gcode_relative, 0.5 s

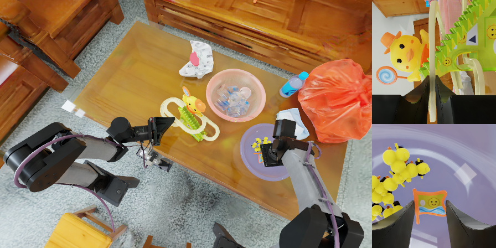R 395 -261 238, 17 -30 -94, -86 -50 1, 41. L 328 145 360, 56 -83 -7, 1 9 -100, 7. Camera 151 -3 986, 29 14 -95, 44 -90 0

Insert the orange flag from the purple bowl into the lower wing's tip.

T1 G91 G1 X0.0 Y0.0 Z0.0 A0.0 B0.0 C0.0 S34.5
T2 G91 G1 X0.2 Y-0.6 Z0.0 A0.0 B0.0 C0.0 S0.0
